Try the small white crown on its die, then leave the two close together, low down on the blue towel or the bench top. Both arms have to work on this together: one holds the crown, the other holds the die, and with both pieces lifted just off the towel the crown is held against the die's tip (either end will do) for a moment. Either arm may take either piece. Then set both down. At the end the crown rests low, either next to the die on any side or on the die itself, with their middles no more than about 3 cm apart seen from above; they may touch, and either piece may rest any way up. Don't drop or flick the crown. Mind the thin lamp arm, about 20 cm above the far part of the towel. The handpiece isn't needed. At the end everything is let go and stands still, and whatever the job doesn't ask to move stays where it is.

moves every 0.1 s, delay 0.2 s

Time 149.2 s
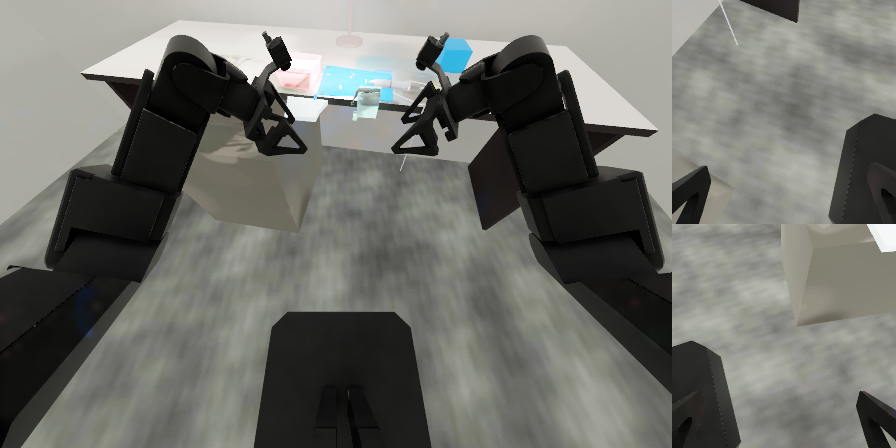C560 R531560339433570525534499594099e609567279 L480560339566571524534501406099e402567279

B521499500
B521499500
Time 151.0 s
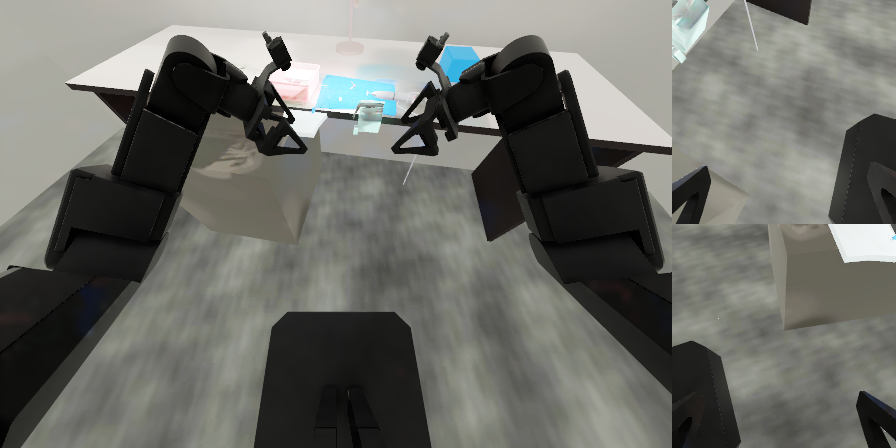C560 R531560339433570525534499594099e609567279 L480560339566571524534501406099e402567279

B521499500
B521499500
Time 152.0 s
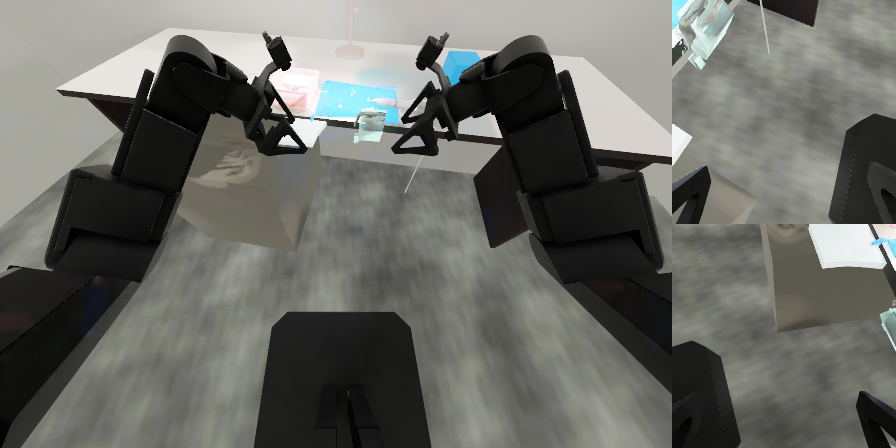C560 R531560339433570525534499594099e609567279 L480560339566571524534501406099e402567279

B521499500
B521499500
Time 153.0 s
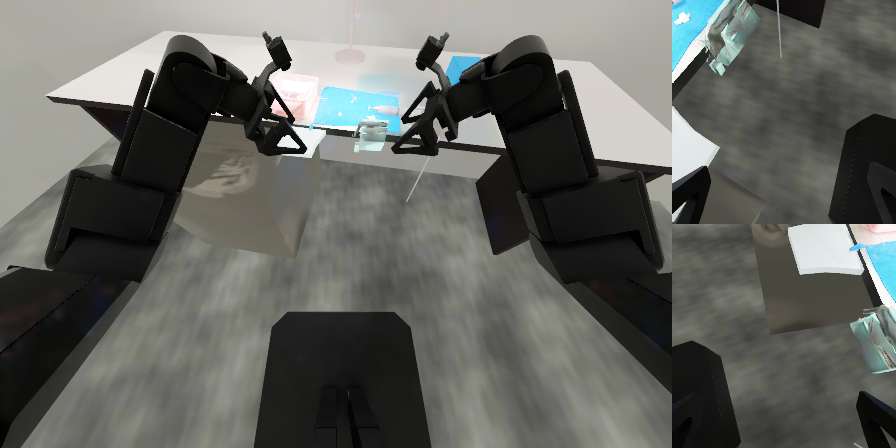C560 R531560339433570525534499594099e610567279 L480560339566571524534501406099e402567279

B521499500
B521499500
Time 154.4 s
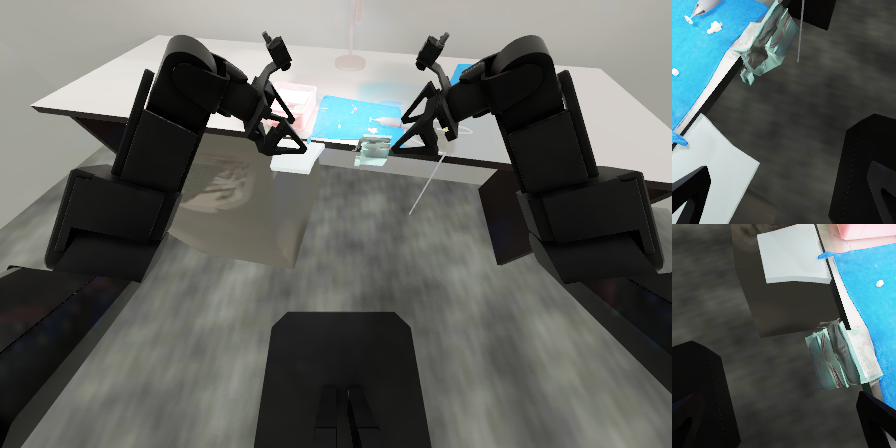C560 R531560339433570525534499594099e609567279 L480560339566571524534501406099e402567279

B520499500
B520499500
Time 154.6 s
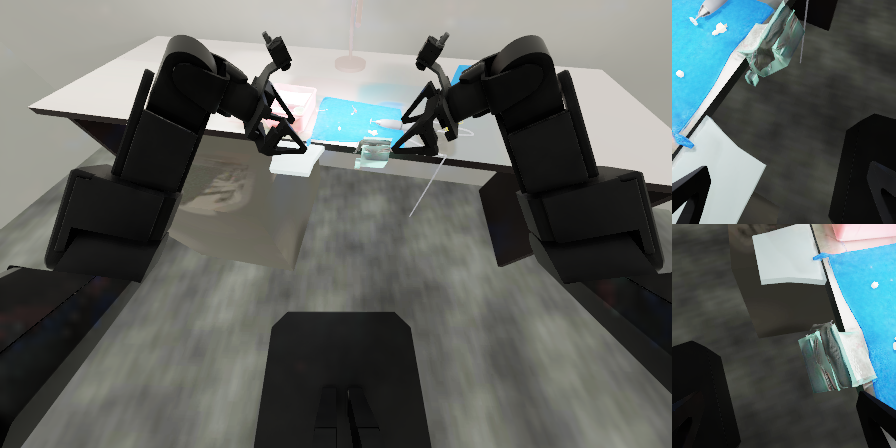C560 R531560339433570525534499594099e609567279 L480560339566571524534501406099e402567279

B520499500
B520499500
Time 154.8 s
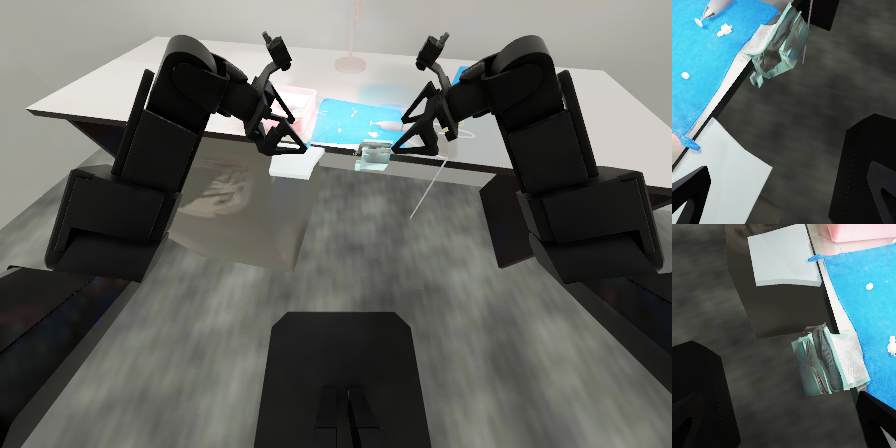C560 R531560339433570525534499594099e609567279 L480560339566571524534501406099e402567279

B520499500
B520498500
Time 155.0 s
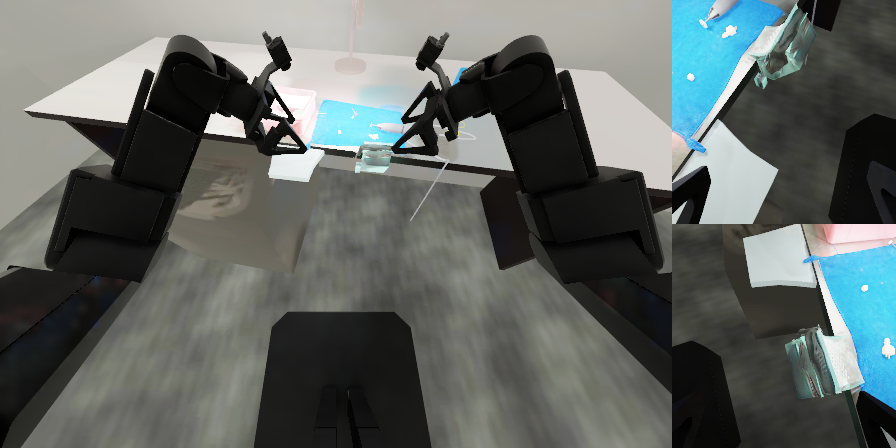C560 R531560339433570525534499594099e609567279 L480560339566571524534501406099e402567279

B520498500
B521498500
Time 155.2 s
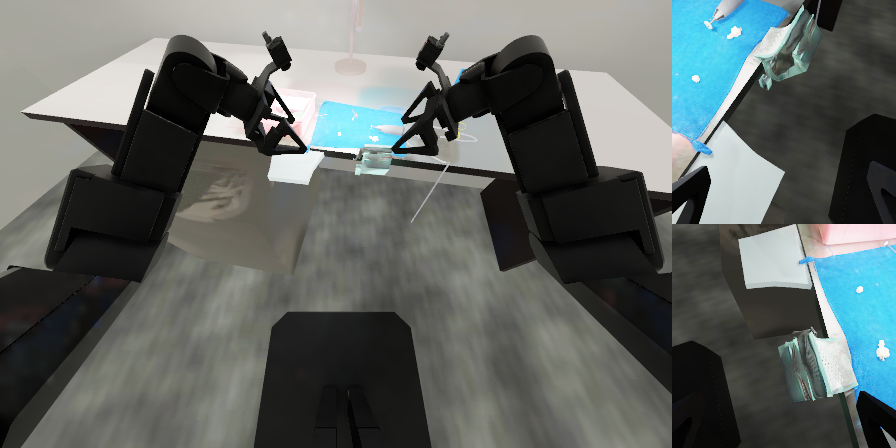C560 R531560339433570525534499594099e609567279 L480560339566571524534501406099e402567279

B521499500
B521499500
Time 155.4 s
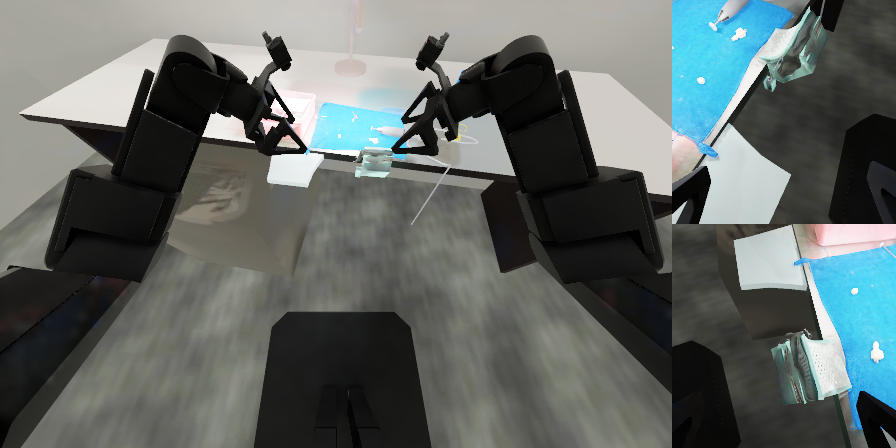C560 R531560339433570525534499594099e609567279 L480560339566571524534501406099e402567279

B521499500
B520499500
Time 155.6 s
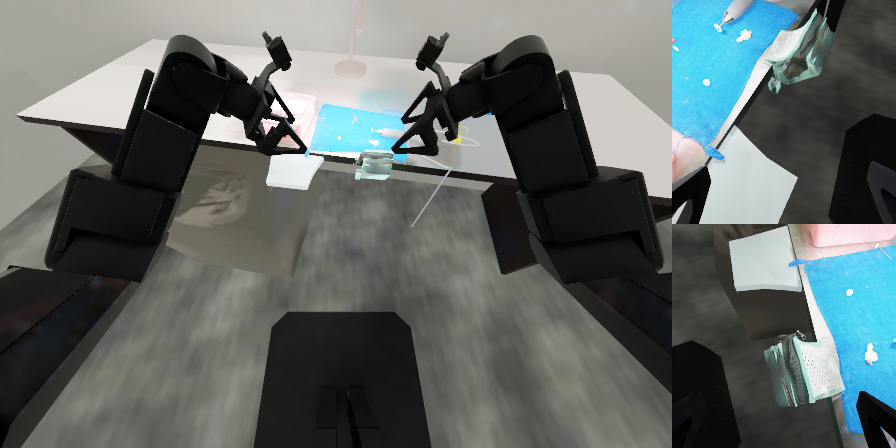C560 R531560339433570525534499594099e609567279 L480560339566571524534501406099e402567279

B520499500
B520499500
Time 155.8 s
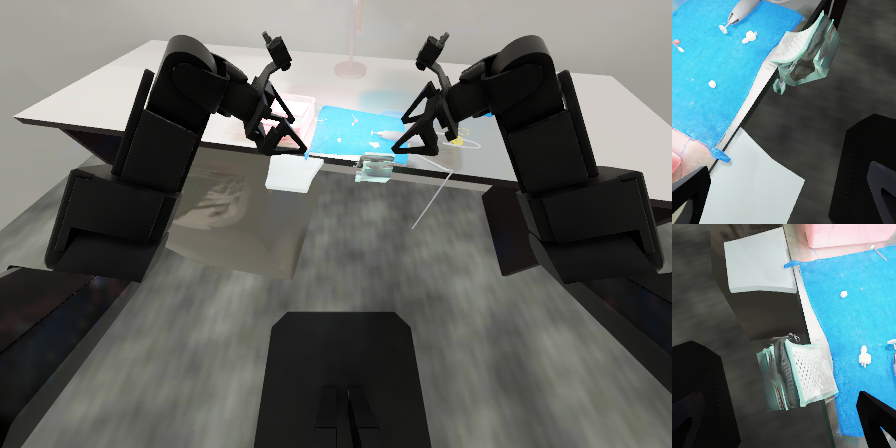C560 R531560339433570525534499594099e609567279 L480560339566571524534501406099e402567279

B520499500
B520498500
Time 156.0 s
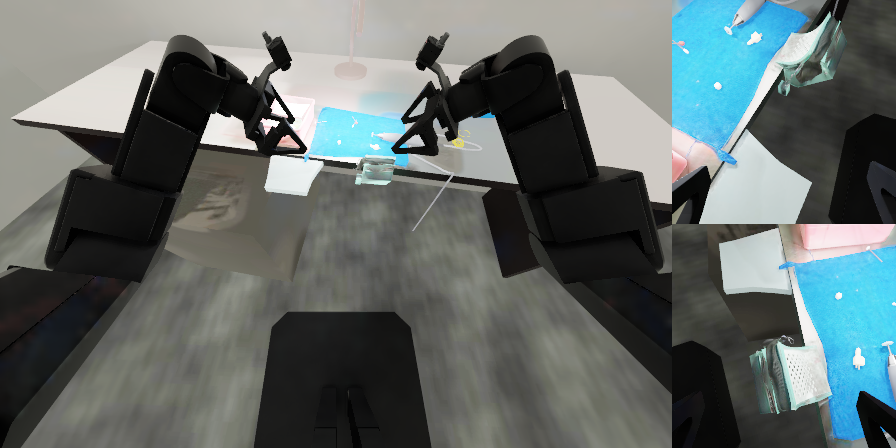C560 R531560339433570525534499594099e609567279 L480560339566571524534501406099e402567279

B520498500
B521498500
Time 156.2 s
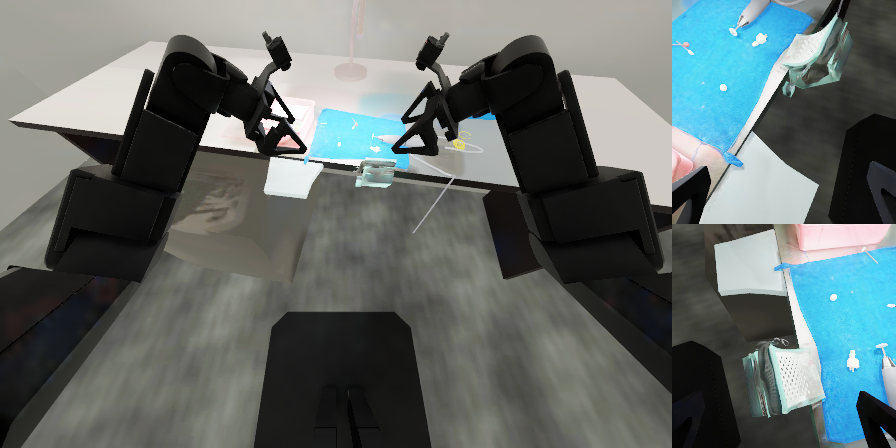C560 R531560339433570525534499594099e610567279 L480560339566571524534501406099e402567279

B521499500
B521499500
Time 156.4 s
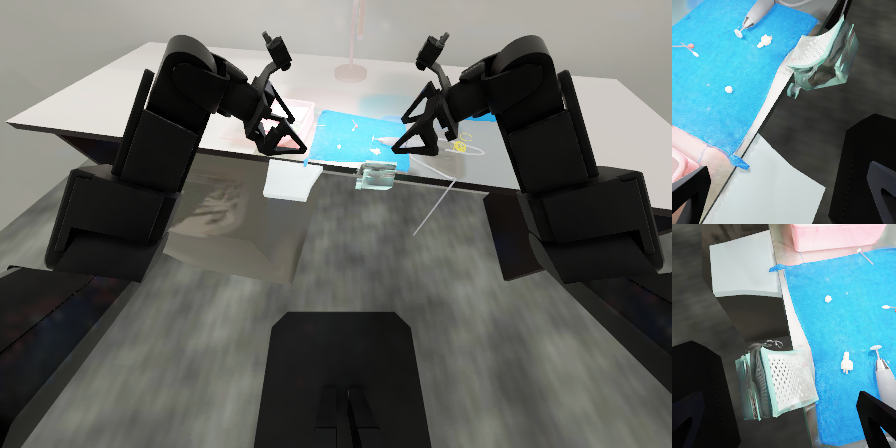C560 R531560339433570525534499594099e609567279 L480560339566571524534501406099e402567279

B521499500
B520499500
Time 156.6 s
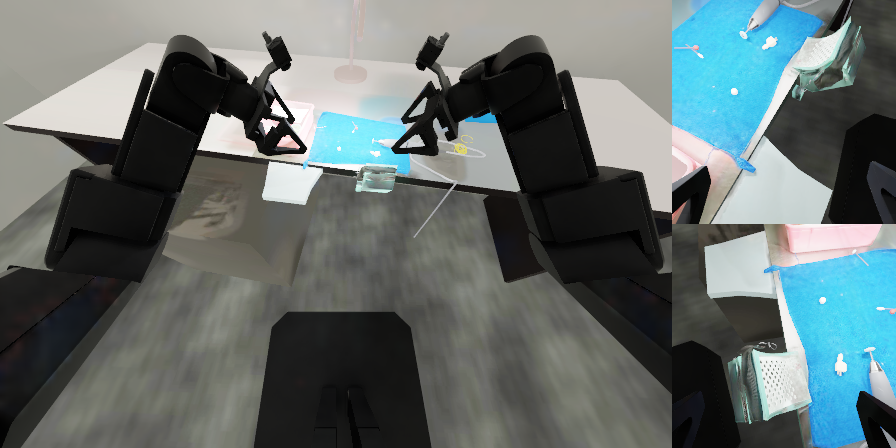C560 R531560339433570525534499594099e609567279 L480560339566571524534501406099e402567279

B520499500
B520499500
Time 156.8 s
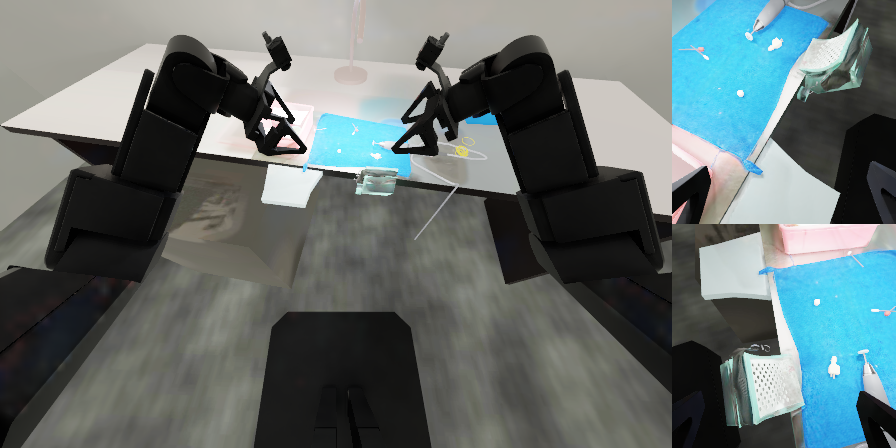C560 R531560339433570525534499594099e609567279 L480560339566571524534501406099e402567279

B520499500
B520499500
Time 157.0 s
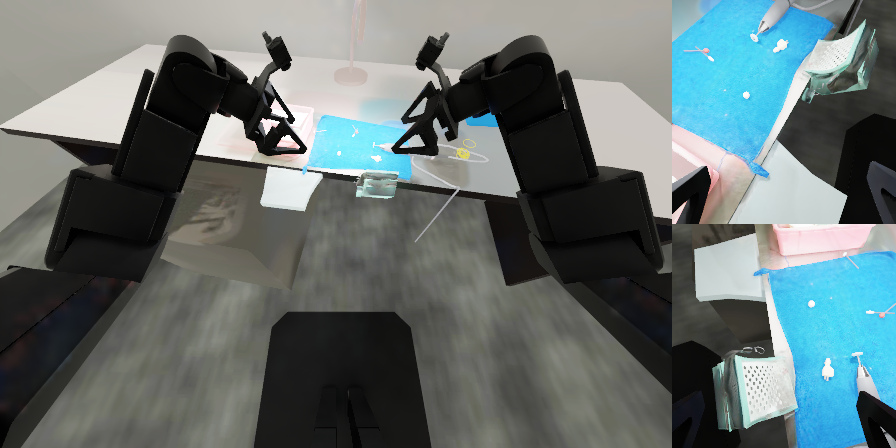C560 R531560339433570525534499594099e609567279 L480560339566571524534501406099e402567279

B520498500
B520498500
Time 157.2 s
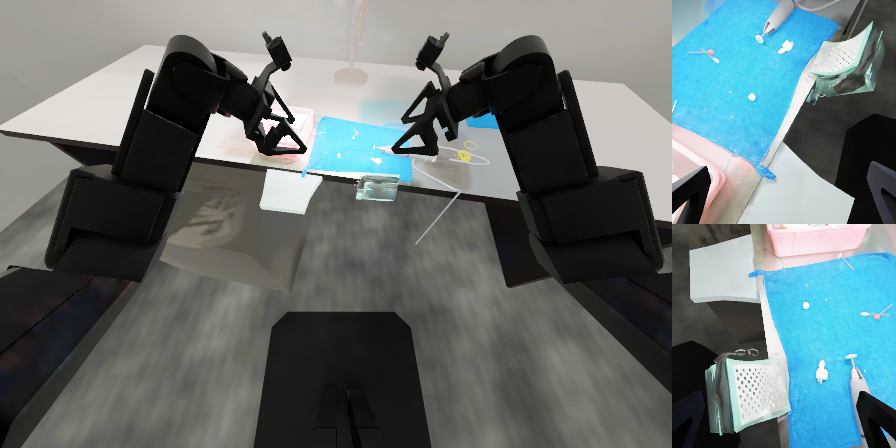C560 R531560339433570525534499594099e609567279 L480560339566571524534501406099e402567279

B521498500
B521499500
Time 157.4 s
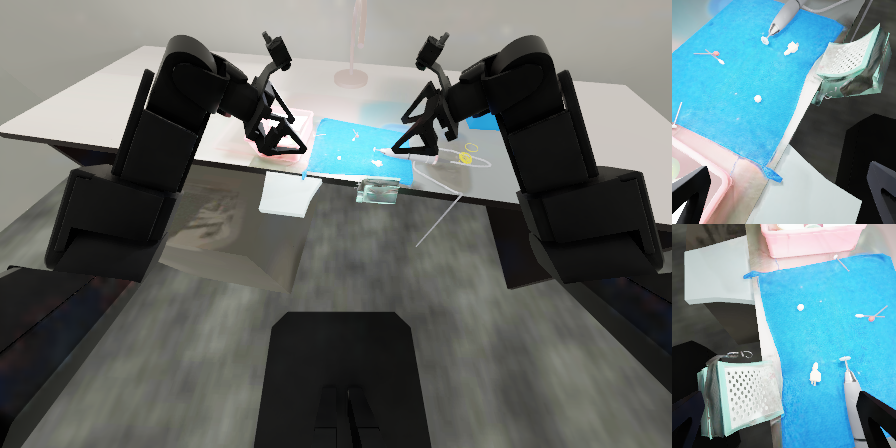C560 R531560339433570525534499594099e609567279 L480560339566571524534501406099e402567279

B521499500
B521499500
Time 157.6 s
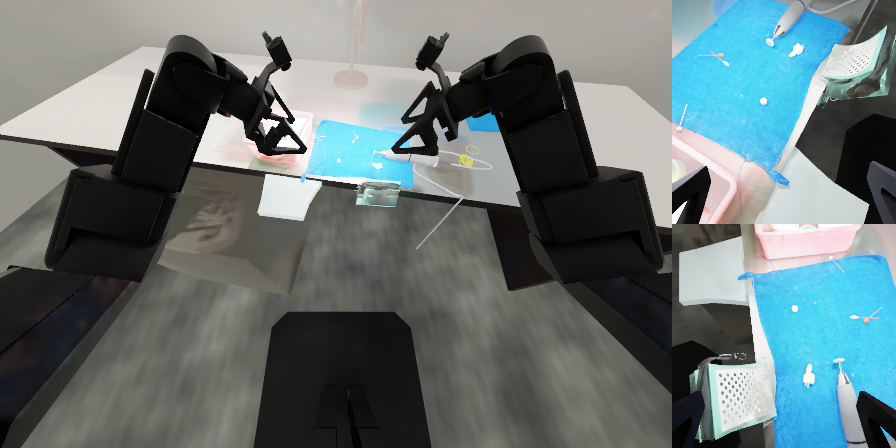C560 R531560339433570525534499594099e609567279 L480560339566571524534501406099e402567279

B520499500
B520499500
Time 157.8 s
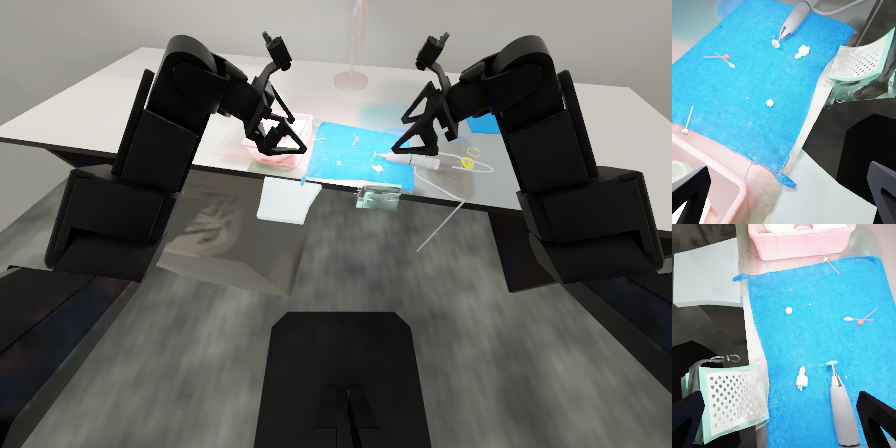C560 R531560339433570525534499594099e609567279 L480560339566571524534501406099e402567279

B520499500
B520499500
